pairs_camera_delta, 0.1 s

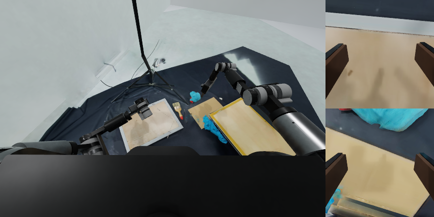R 373 -134 1003, -1 51 86, 64 -66 39, 58. L -203 6 931, -23 17 96, 84 -47 28, 57. Base. Camera 929, 0 -51 -86

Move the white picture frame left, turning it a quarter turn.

R: position x=+0 y=+0 z=+0 | L: position x=+0 y=+0 z=+0 grip=+1 | base forward=-1 left=+10 turn_left=+1.1
